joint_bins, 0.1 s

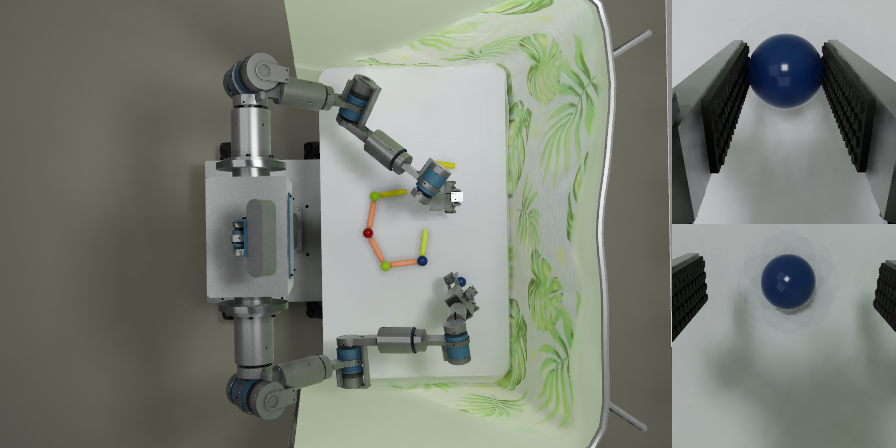R joints 145 -94 -92 -61 10 98 -29, 602 -170 69, 28 21 -94, 59 -80 0, 74. L joints 29 93 131 65 -18 -94 142, 589 103 60, 46 2 -89, 0 -100 -2, 33. Camera 163 26 1991, 2 0 -100, 100 -2 2

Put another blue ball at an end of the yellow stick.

128 128 128 128 128 128 128 204 139 128 124 147 137 116 124 63
